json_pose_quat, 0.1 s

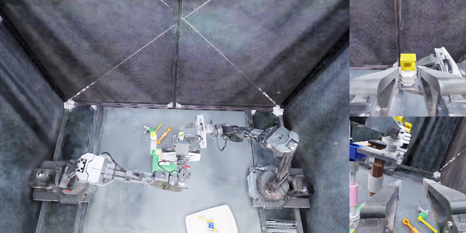R 195 -30 212, -16 98 12, 95 13 28, 30. L 153 -28 276, 96 -2 -27, -1 -100 3, 24. Camera -214 17 1256, 43 -1 -90, 2 -100 3
{"right": {"position": [0.195, -0.030, 0.212], "rotation": [0.497, -0.352, -0.562, -0.560], "gripper": 0.030}, "left": {"position": [0.153, -0.028, 0.276], "rotation": [0.018, 0.796, 0.004, 0.606], "gripper": 0.024}}

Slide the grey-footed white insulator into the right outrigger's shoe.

{"right": {"rotation": [0.497, -0.352, -0.563, -0.559], "gripper": 0.031}, "left": {"position": [0.153, -0.030, 0.268], "rotation": [0.010, 0.795, 0.000, 0.607], "gripper": 0.000}}
